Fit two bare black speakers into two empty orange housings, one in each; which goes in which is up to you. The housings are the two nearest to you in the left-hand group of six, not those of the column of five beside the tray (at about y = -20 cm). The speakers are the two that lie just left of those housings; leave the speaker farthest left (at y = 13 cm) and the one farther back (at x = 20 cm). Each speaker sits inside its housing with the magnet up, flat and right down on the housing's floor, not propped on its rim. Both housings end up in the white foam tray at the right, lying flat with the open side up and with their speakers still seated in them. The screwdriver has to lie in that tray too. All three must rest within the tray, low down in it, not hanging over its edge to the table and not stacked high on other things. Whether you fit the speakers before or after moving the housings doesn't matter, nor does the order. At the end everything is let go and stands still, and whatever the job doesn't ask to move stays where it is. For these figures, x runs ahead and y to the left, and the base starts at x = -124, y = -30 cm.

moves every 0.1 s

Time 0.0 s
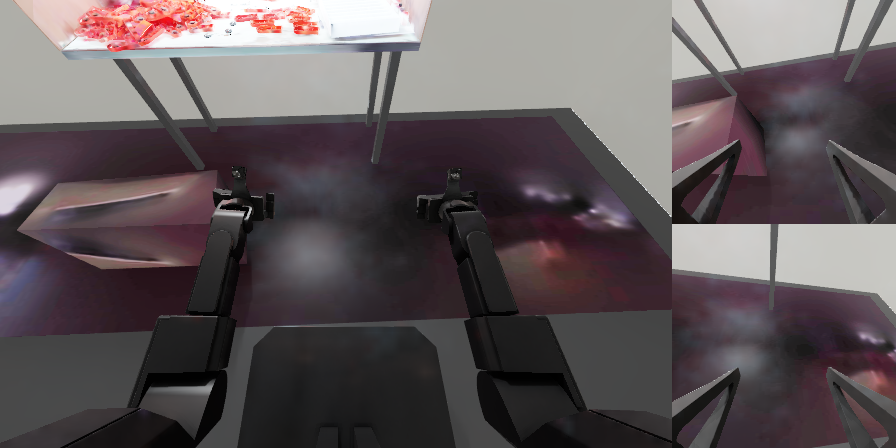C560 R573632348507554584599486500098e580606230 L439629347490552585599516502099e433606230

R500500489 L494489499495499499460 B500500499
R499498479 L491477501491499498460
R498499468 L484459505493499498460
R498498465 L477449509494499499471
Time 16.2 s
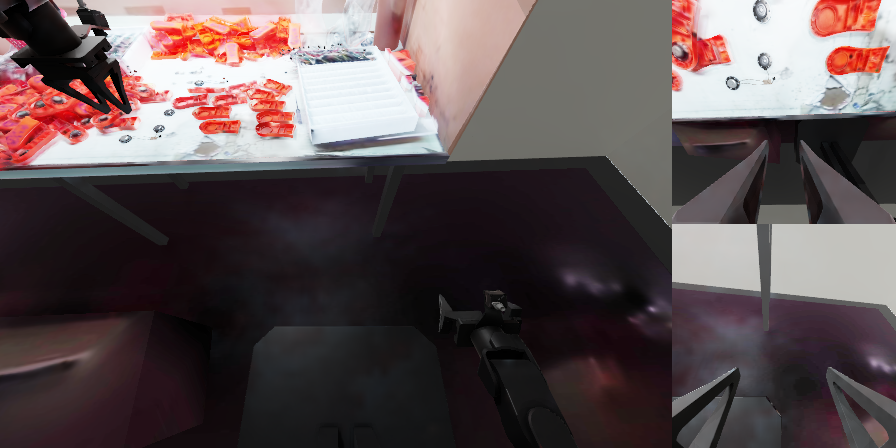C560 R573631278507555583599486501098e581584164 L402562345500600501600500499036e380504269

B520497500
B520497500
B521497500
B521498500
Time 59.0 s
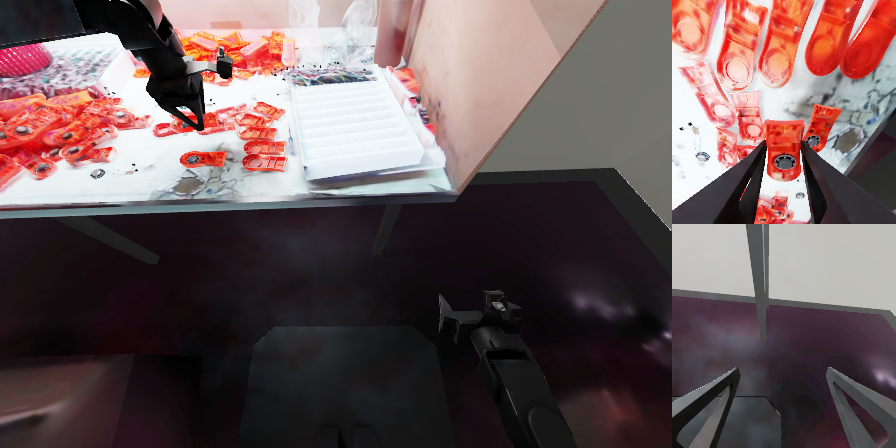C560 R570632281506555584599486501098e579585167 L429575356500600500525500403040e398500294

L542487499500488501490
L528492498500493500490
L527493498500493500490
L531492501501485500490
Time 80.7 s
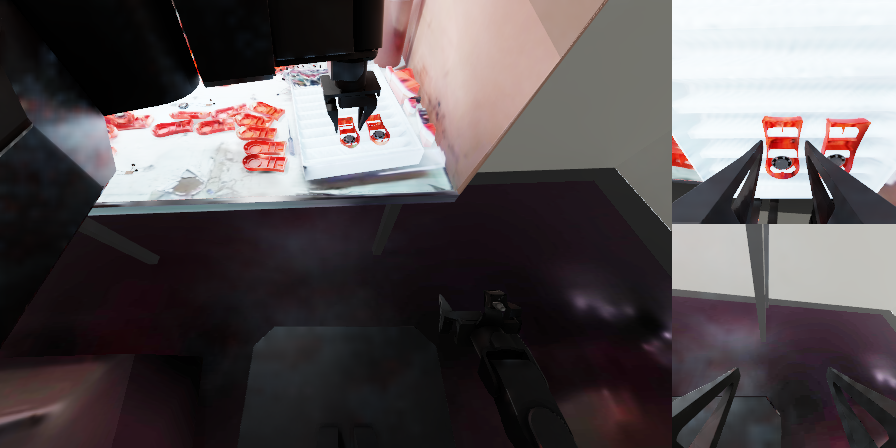C560 R570632281506555584599486501098e579585167 L504581358500600500599500517048e449511315

L499481501
L486475500
L472472498503500499500
L468474499504500498500
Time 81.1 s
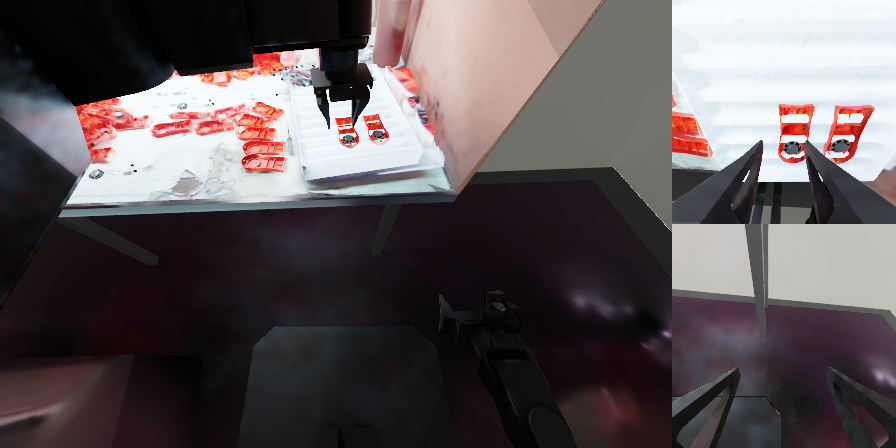C560 R570632281507555584599486501098e579585167 L498576356502600499598499518048e443508314

L468484496503500497500
L469490492502501497500
L465492490502501496500
L475494494
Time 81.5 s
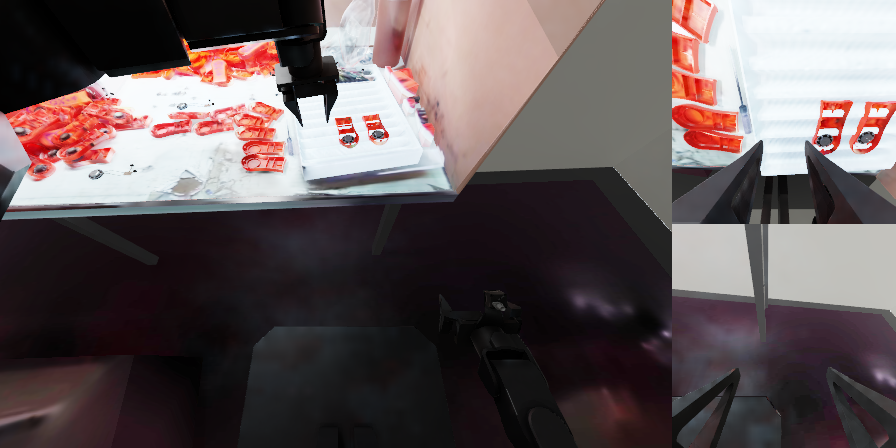C560 R570632281506555584599486502098e579585167 L485573353506600501598494519048e427508311

L478496494501501498471
L480497493501502498471
L474498493501500498484
L475500495501499498500
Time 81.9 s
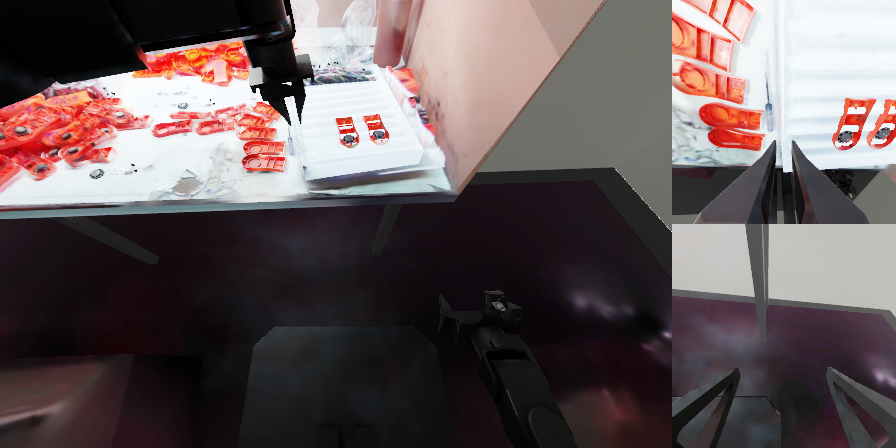C560 R570632281506555584599486501098e579585167 L476572351509600503598491519017e418508307

L487501495
L492503495
L492504496
L490504497500500499500
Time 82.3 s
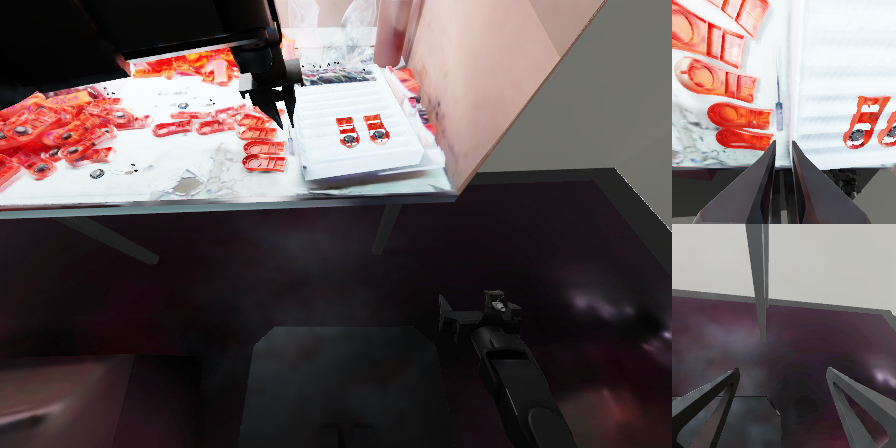C560 R570632281506555584599486501098e579585167 L473574350510599502598490518018e413509305

L490504497
L492503498
L499502499
L503502501
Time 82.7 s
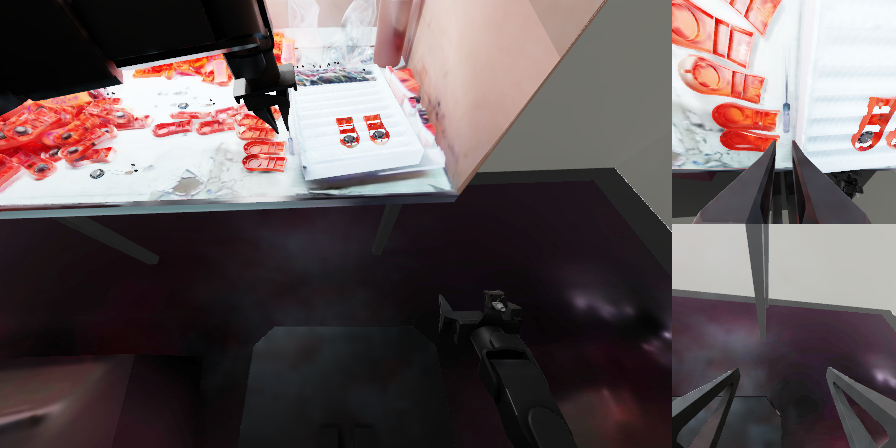C560 R570632281506555584599486501098e579585167 L470575349510599502598489518018e411510304

L505502501e502507502
L504501501e501506501
L505501501
L504499500
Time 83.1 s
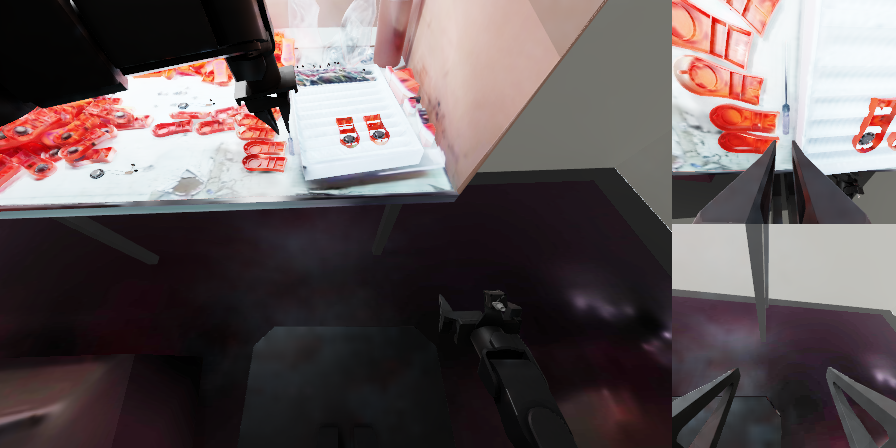C560 R570632281506555584599486501098e579585167 L471576349511599502598489518018e411512304

L505498500
L504498501
L504498501
L504498501
L504499501
L504498501
L504498501
L505498500
L504498501
L505498501
L506498501
L508498501
L506498501
L503499500
L502499500
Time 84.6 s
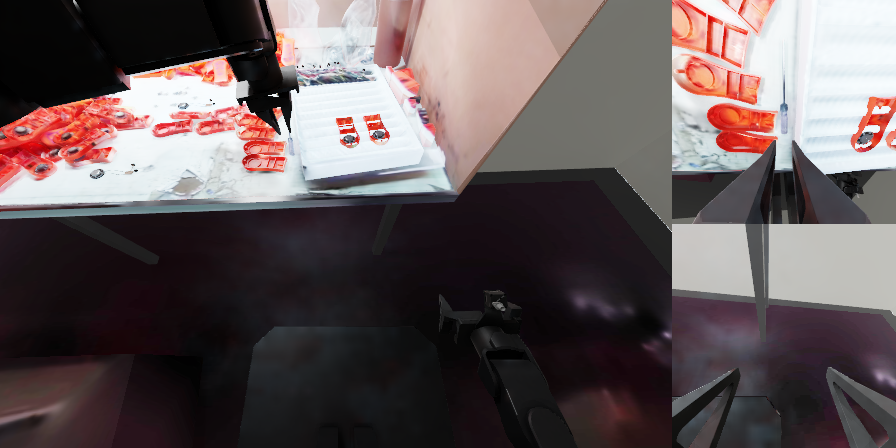C560 R570632281506555584599486501098e579585167 L471576349511599502598489518018e411513304

L502499501
L501499501
L501499501
L501499501
L501499501
L501499501
L501499501
L501499501
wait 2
L502499500
L502499500
L502501497501500497500
L502504494501500495500
L501511490500500495500
L496516490499498496500
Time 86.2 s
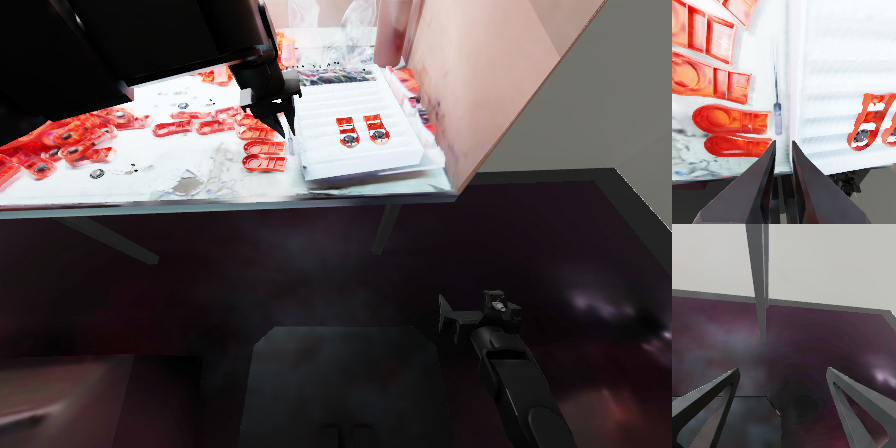C560 R570632281506555584599486501098e579585167 L473578348516599505597484518018e410517304

L497517494499498497500
L499515497
L499511499
L499508500
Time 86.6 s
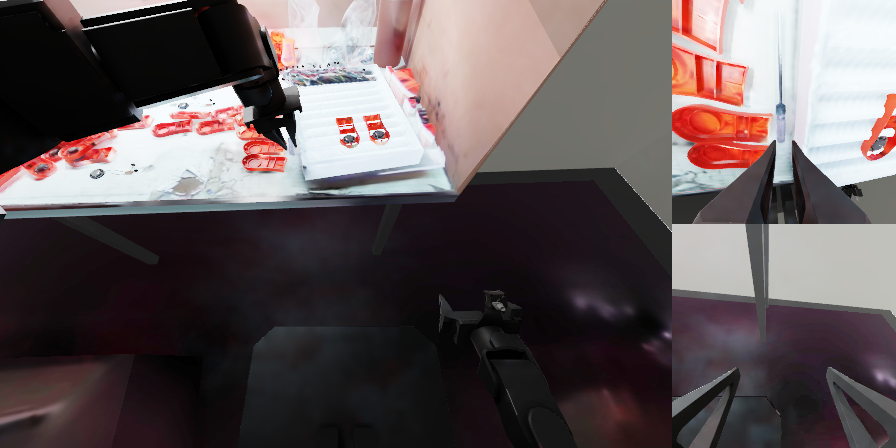C560 R570632281506555584599486501098e579585167 L473583347517598504597482519018e409522303

L500507501
L500508500
L500509500
L500506501
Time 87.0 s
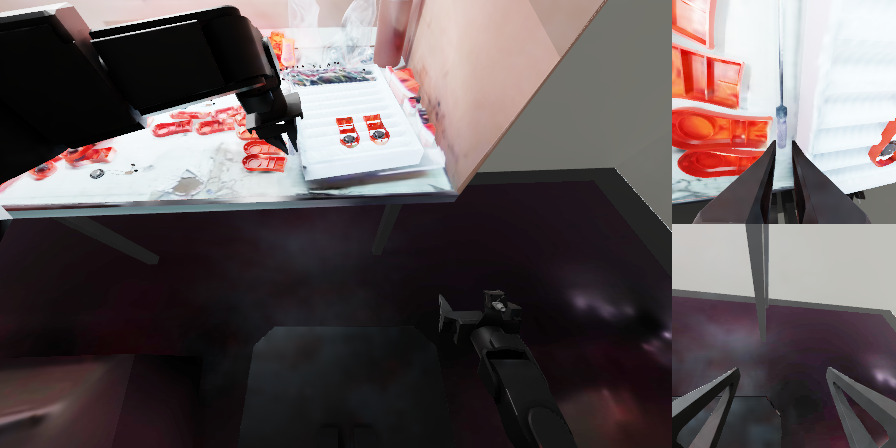C560 R570632281506555584599486501098e579585167 L474586346518598504597482519018e409524303

L499505501
L500504502
L500504502
L500503502
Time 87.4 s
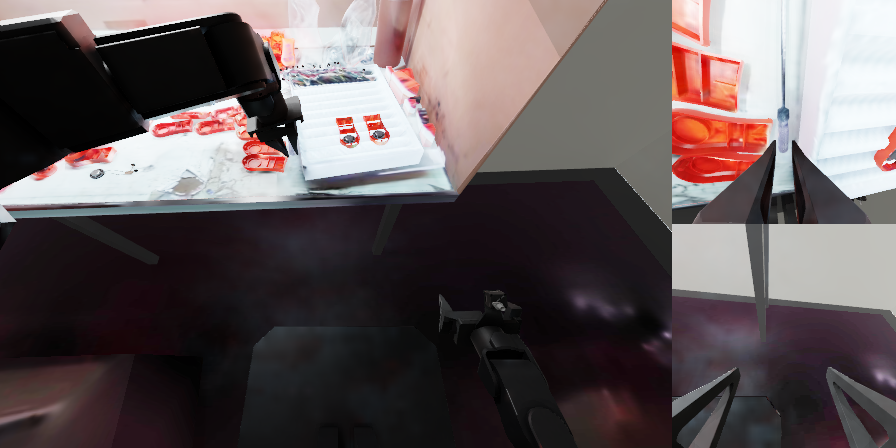C560 R570632281506555584599486501098e579585167 L473587346518598503596482519018e409525303

L500501502
L500500502
hold
hold
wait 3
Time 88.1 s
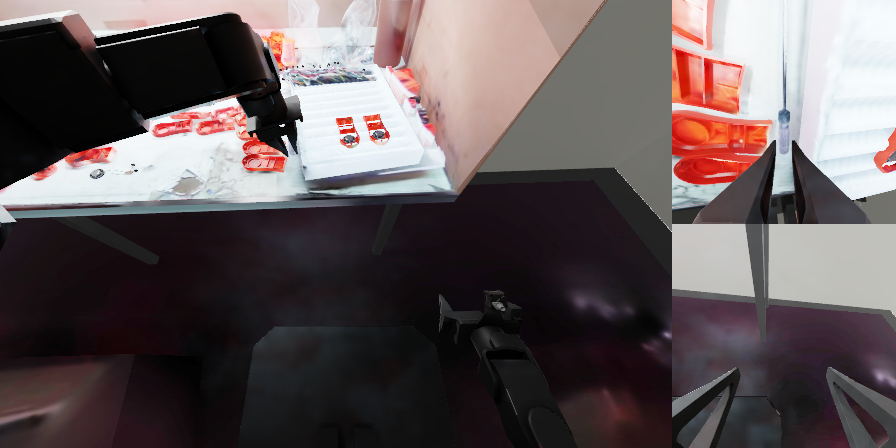C560 R570632281506555584599486501098e579585167 L473588347518598504596482519018e409525303

hold
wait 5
L500500500500500500482
L500500500500500500482
L500500500500500500490
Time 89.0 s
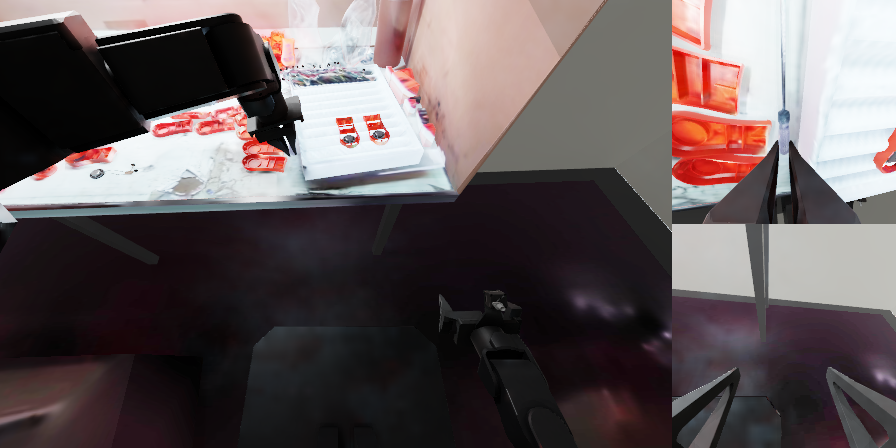C560 R570632281506555584599486501098e579585167 L473588347518598504596482519011e409525303

L500500500500500500490
L500500500500500500490
L500499500
L500491500
L500483500
L500469501
L500459502
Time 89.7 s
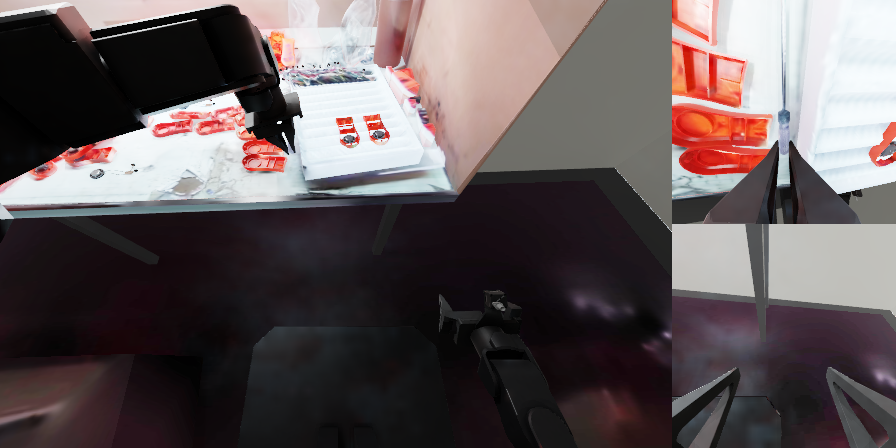C560 R570632281506555584599486501098e579585167 L473583347518598502596482520011e410522304

L508458505502502503490
L516466503501502506490
L528482503499502510490
L530492506499502511490
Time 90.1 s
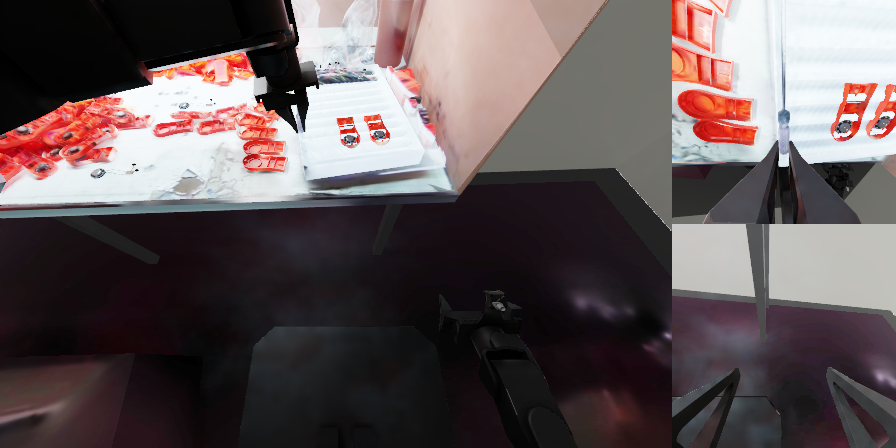C560 R570632281507555584599486501098e579585167 L482573347511599501598490517011e418512308

L519497506500501508490
L508502507501499506490
L502506506500498505490
L504508505500499504490
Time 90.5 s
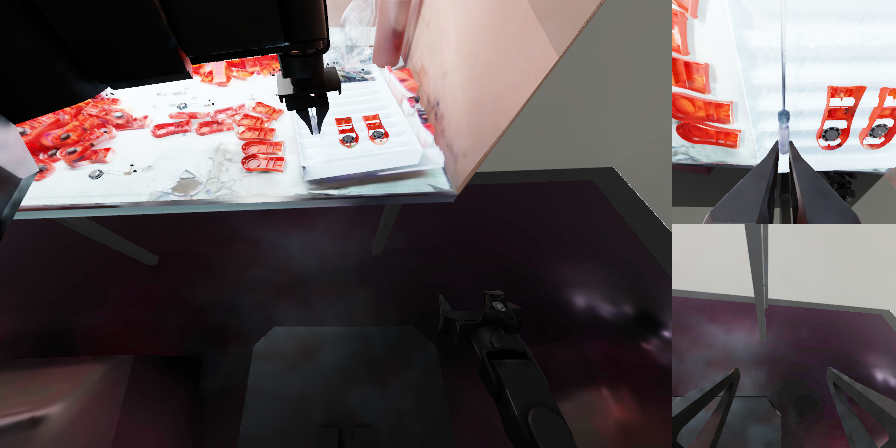C560 R570632281506555584599486501098e579585167 L488576349504600500598496517011e428510311

L506508502500500504490
L501504502
L498505502
L496506501
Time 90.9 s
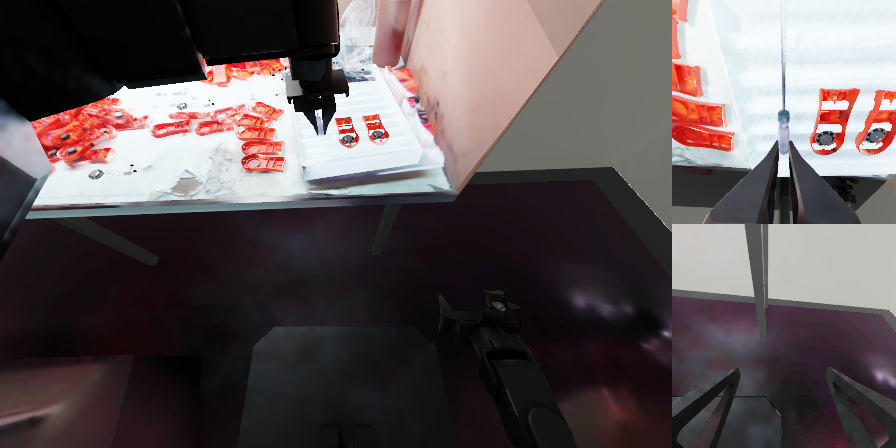C560 R570632281506555584599486501098e579585167 L489577350502600501599498517011e431511312

L496509500
L497510499
L497509500
L497506500
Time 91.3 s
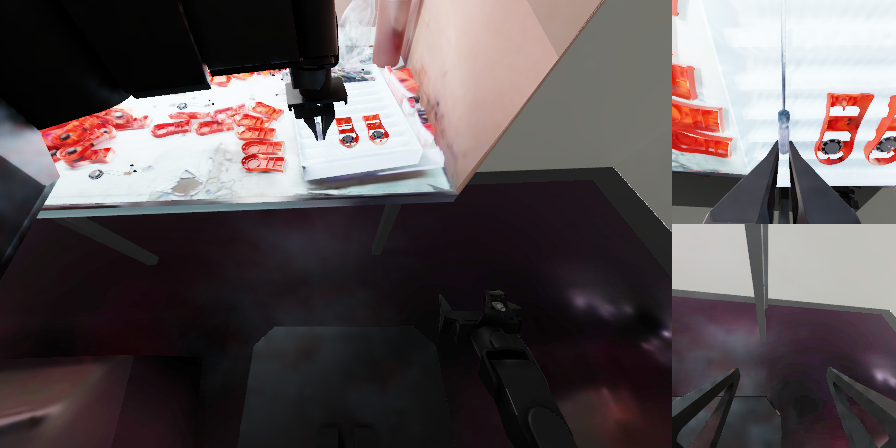C560 R570632281506555584599486501098e579585167 L489580350501600501598499518011e431513312

L498503500
L498500500
hold
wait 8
L499499500500500500514
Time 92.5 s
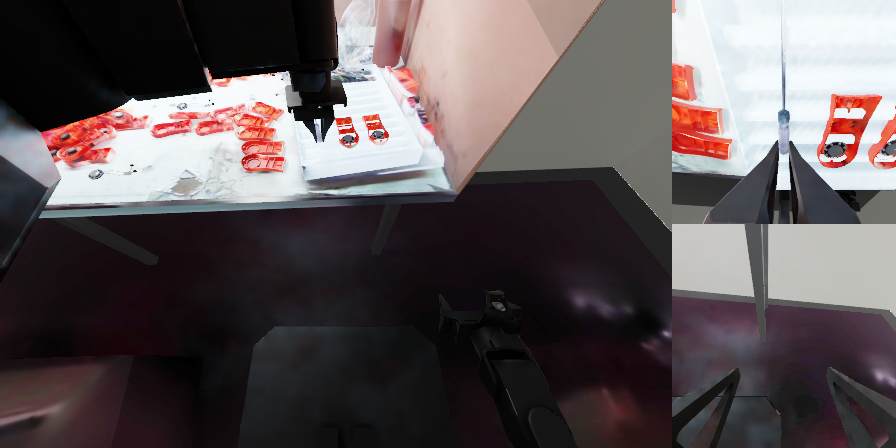C560 R570632281506555584599486501098e579585167 L489581350501600500598499518011e432513312

L499499500500500500512
L500499500500500500510
hold
L499490500
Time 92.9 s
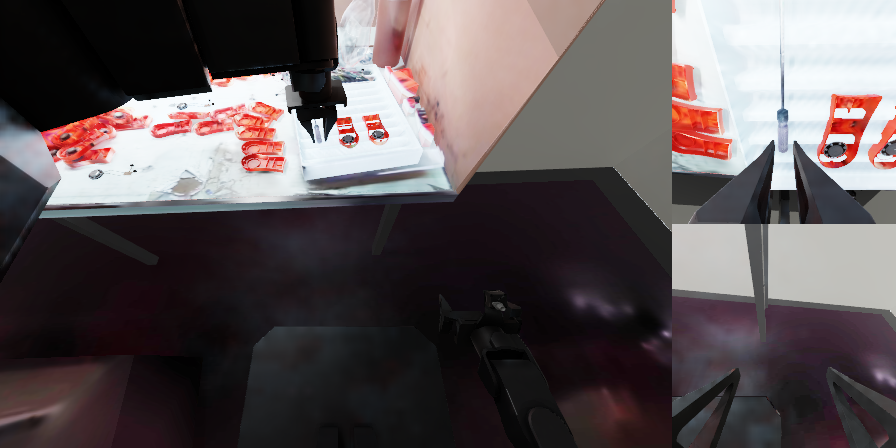C560 R570632281506555584599486501098e579585167 L488581349501600500598500518021e432512312

L500482500
L497466501
L494452503
L492457502502501499529
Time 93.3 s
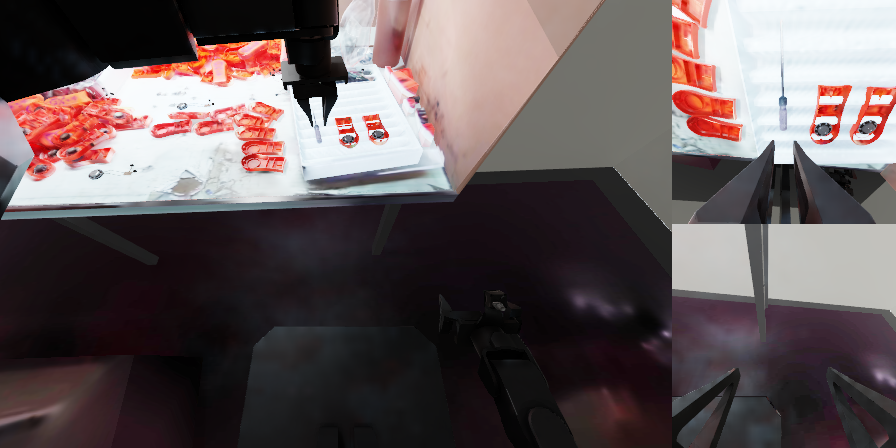C560 R570632281506555584599486501098e579585167 L489569350500600500599500517027e432505312

L488470501501500500529
L488488499499499500517
L493495500
L497497499
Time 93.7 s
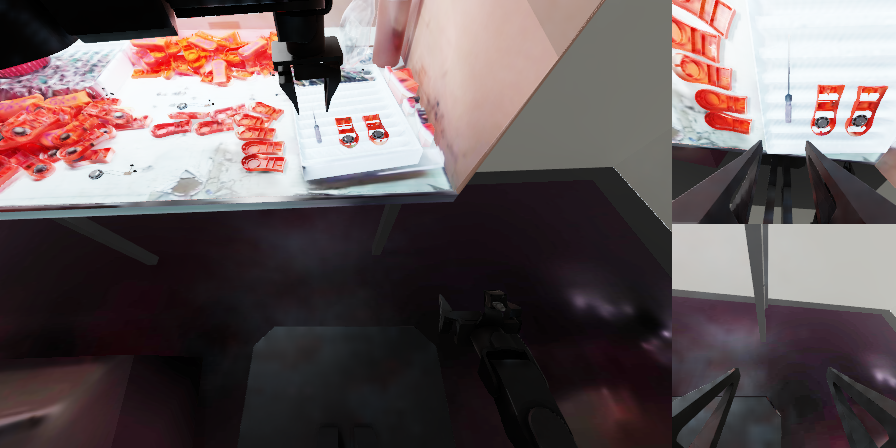C560 R570632281506555584599486501098e579585167 L486565350500600500599500517049e430500310

L496497499
L496497499
L496497499
L496497499
L496497499
L497496500
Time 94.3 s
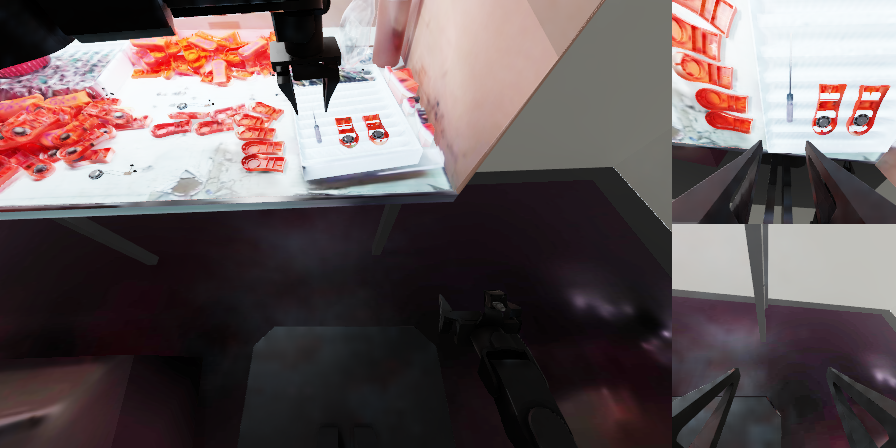C560 R570632281506555584599486501098e579585167 L486565350500600500598500517049e429500310

L498497500
L500498500
hold
hold
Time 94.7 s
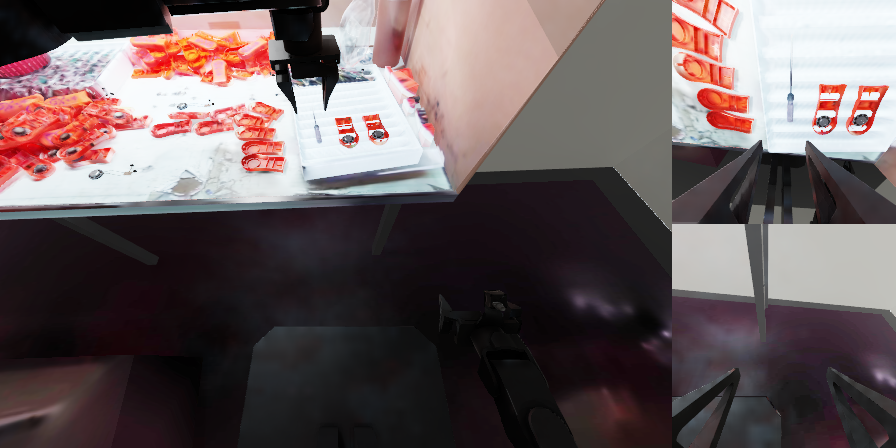C560 R570632281506555584599486501098e579585167 L486564350500600500598500517049e429500310

hold
hold
hold
hold
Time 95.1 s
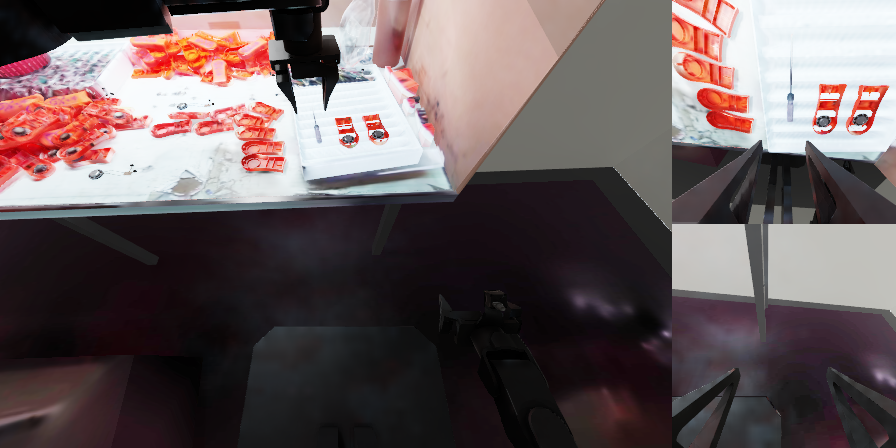C560 R570632281506555584599486501098e579585167 L486564350500600500598500517049e429500310

hold
hold
hold
hold
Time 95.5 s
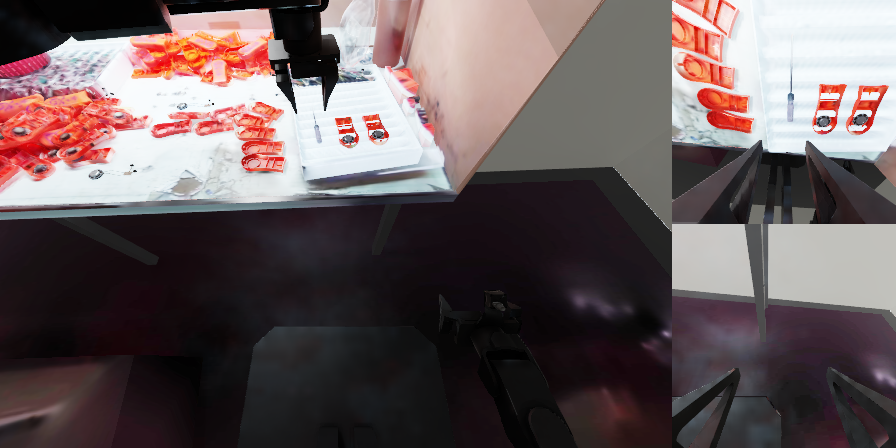C560 R570632281506555584599486501098e579585167 L485564350500600500598500517049e429500310

hold
hold
hold
hold
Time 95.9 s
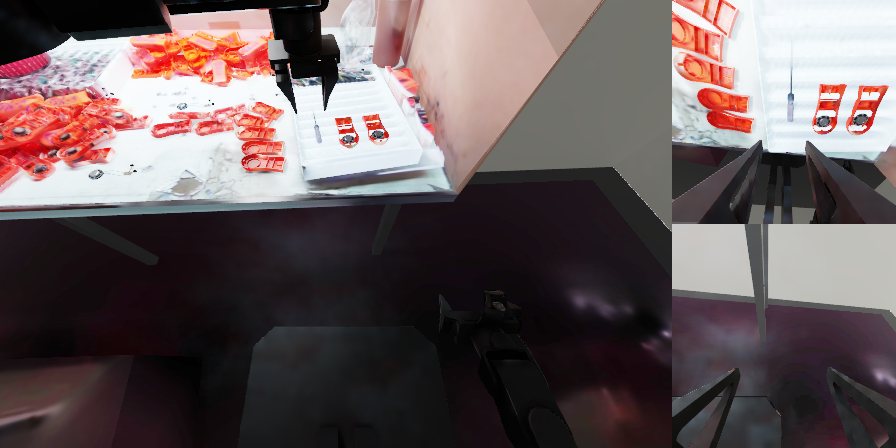C560 R570632281506555584599486501098e579585167 L485564350500600500598500517049e429500310

done
